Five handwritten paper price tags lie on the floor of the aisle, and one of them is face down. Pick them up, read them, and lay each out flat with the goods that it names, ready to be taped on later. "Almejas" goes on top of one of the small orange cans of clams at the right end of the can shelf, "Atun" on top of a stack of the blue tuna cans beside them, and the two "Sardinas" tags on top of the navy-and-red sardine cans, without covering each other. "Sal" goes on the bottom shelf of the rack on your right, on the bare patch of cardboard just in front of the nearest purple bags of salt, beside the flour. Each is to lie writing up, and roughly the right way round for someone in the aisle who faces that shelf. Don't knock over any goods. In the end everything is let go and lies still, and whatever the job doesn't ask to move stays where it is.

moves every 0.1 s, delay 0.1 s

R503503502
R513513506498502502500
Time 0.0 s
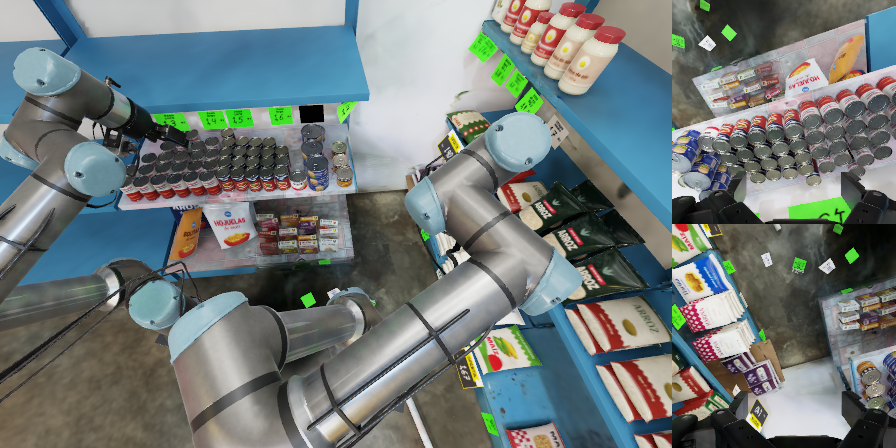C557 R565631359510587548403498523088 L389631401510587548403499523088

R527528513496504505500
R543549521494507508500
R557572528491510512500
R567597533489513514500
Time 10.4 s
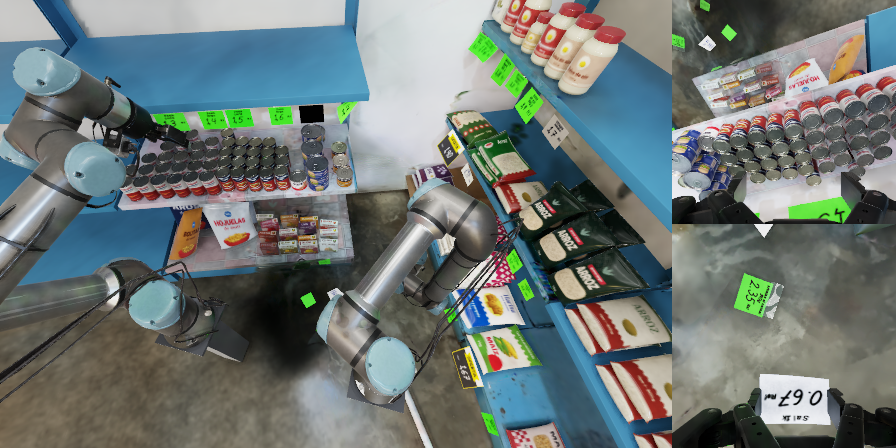C557 R577819373500600500520500598064 L389631401510587548403499523088

R483427557500518500490
R487443545500515500490
R491460531500510500490
R495477518500506500490
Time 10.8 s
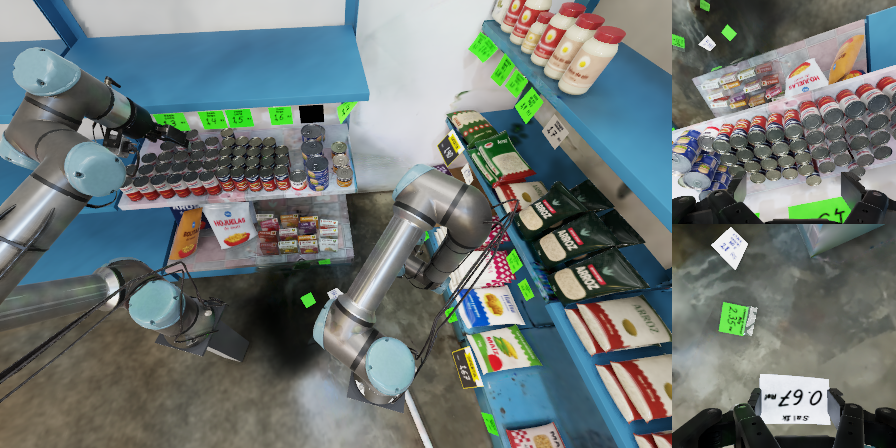C557 R573804385500600500534500594064 L389631401510587548403499523088

R498488510
R500494505
R500497503
hold
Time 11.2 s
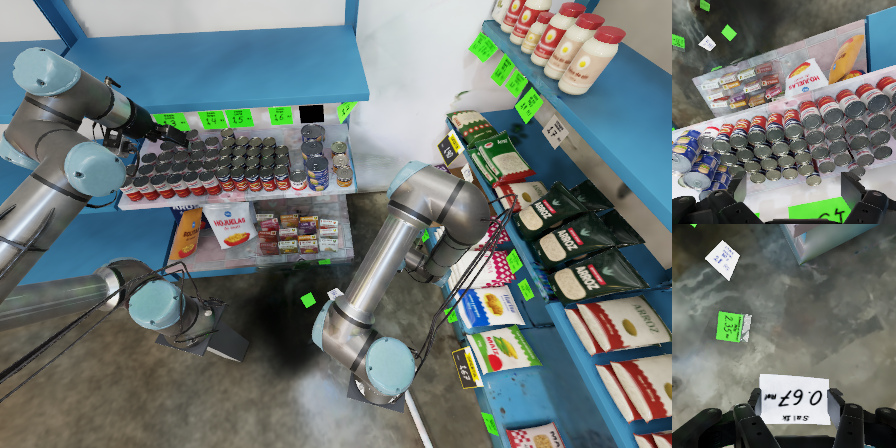C557 R572800388500600500537500593064 L389631401510587548403499523088

hold
hold
R503502504
R511504515501497498490
R523507532502494496490
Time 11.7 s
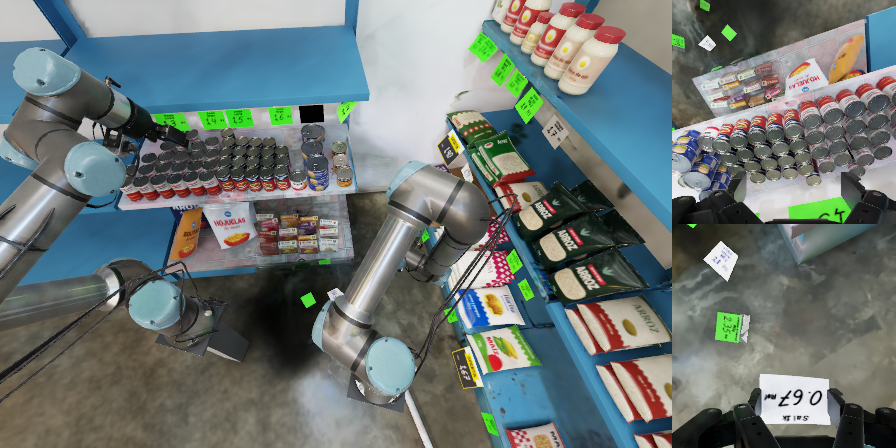C557 R573799389500600500538500593064 L389631401510587548403499523088

R536511551504490494490
R549513571505487491490
R560512588506484489490
R567511602506482487490
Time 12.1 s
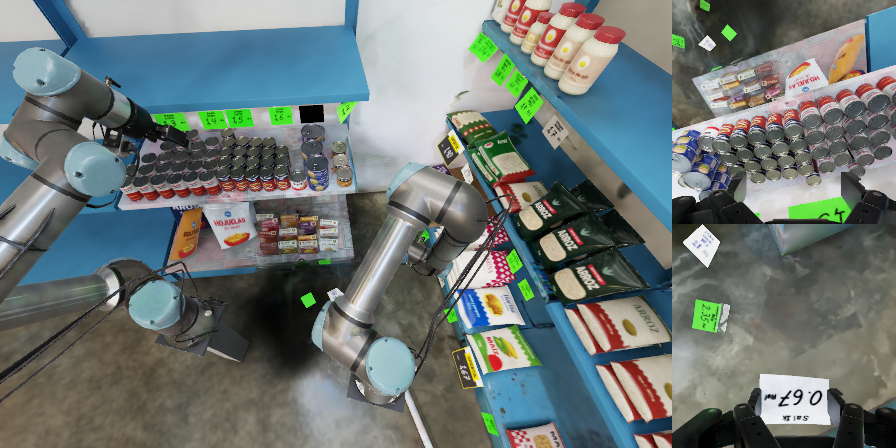C557 R581801400505600503531495595064 L389631401510587548403499523088

R570507611506480485490
R554505586504485488490
R552501588504484487490
R550498587504484487490
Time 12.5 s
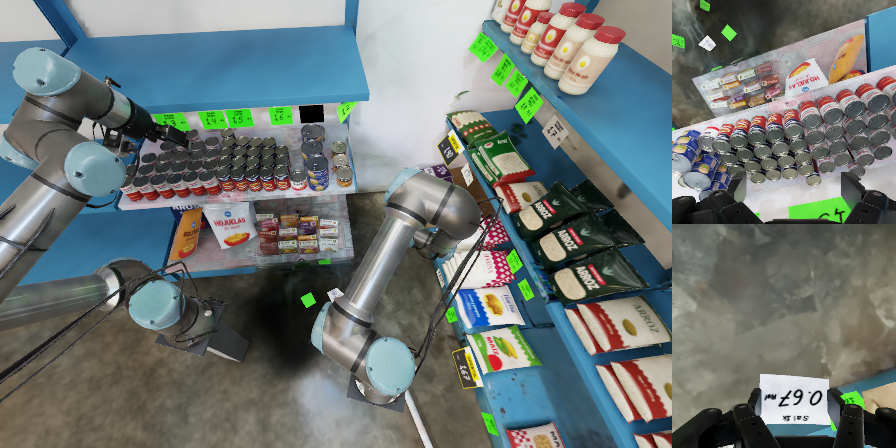C557 R596803425515598510515488598064 L389631401510587548403499523088

R551494591504484486490
R549491590504484486490
R543489582504485487490
R535490568503487489490
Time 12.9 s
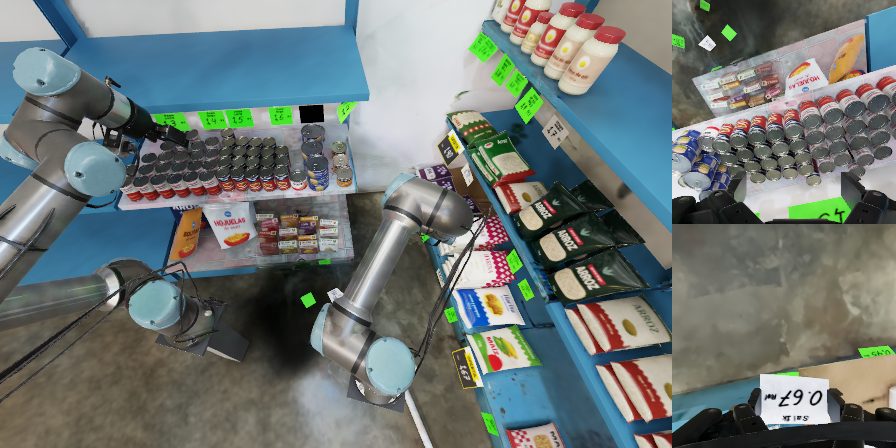C557 R609801447525596516501483599064 L389631401510587548403499523088

R525492550502491492490
R515496531501494495490
R508499517500497497490
R504502507
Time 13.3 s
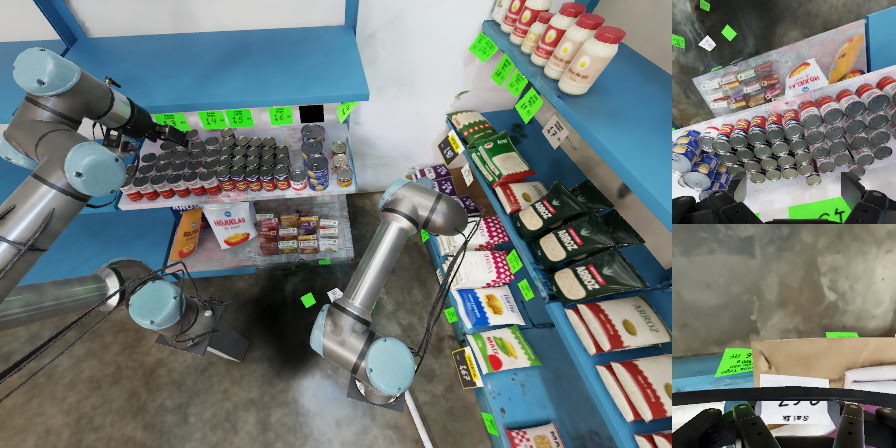C557 R616798460530593521491481598064 L389631401510587548403499523088

R502503502
R501504500
R500504499
R499504499
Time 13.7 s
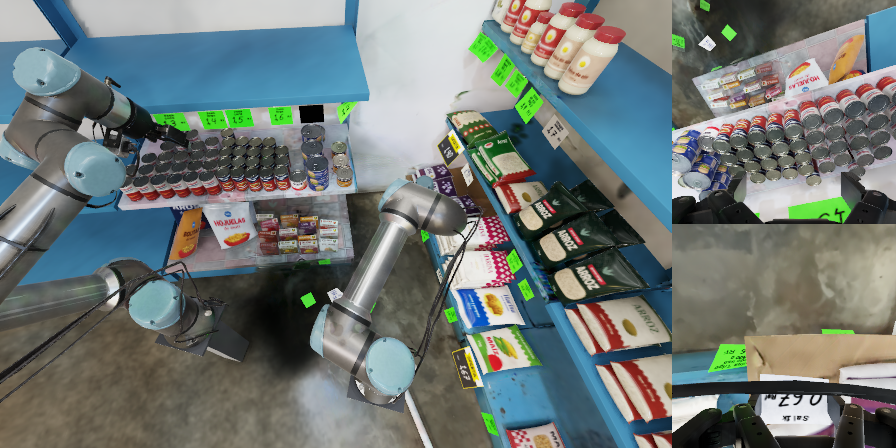C557 R617798462531593521490481598064 L389631401510587548403499523088

R499503499
R499502499
hold
hold
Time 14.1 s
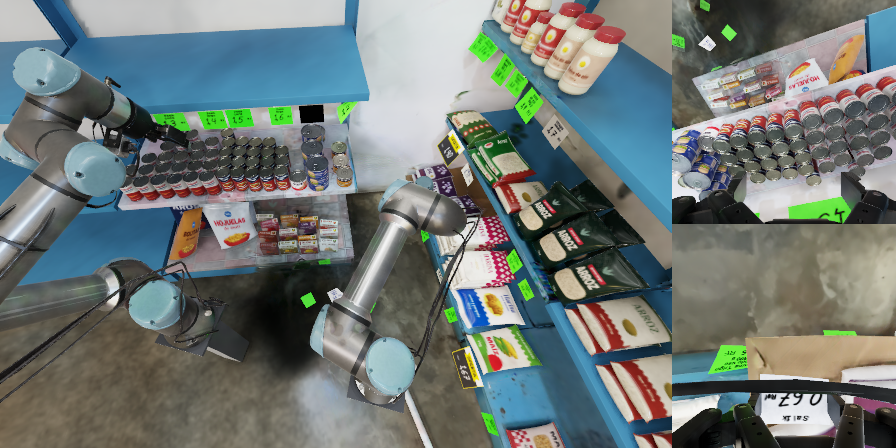C557 R616799462531593521490482598064 L389631401510587548403499523088

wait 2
R508508505
R525529514
R542549522
R546554522
R537544517
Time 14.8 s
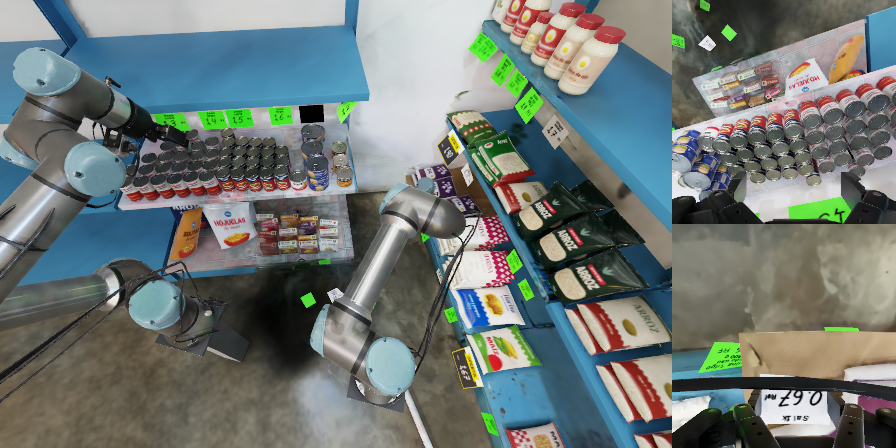C557 R621804465531593521490482598064 L389631401510587548403499523088

R524529510
R513516505
R507508502
R504504501
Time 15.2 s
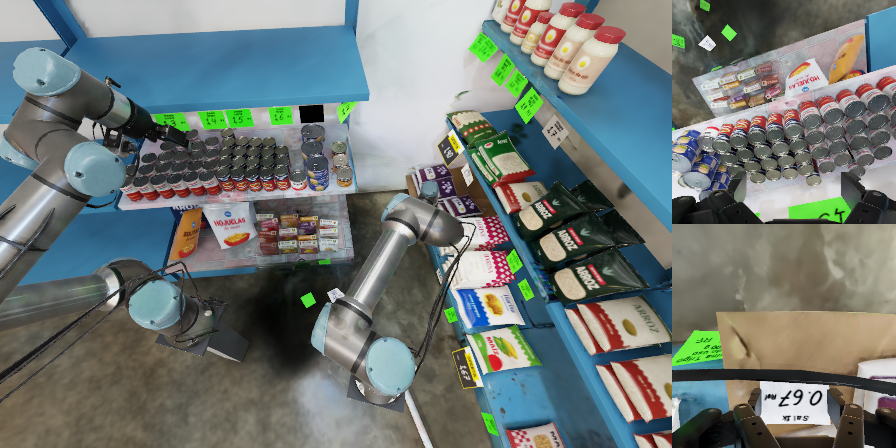C557 R628813468531593521490482598064 L389631401510587548403499523088

R502502500
hold
hold
R500499500500500500517
